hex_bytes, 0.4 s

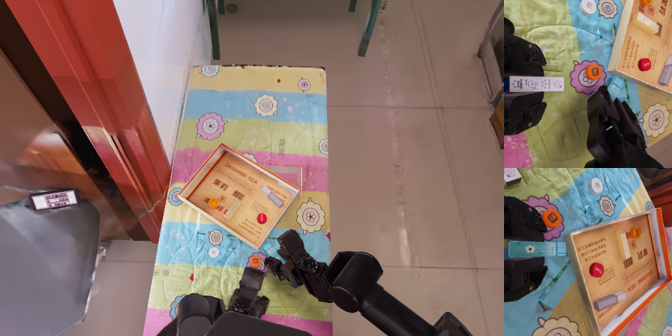R 65 1239 387, -40 77 50, 79 1 61, 22. L -3 1235 271, 15 87 47, 95 0 -31, 22. Camera 1267, 0 88 48, 100 0 0

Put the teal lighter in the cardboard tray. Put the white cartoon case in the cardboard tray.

B5E8CE7227977F588BFFFBCF50186E8067E97F1FFF
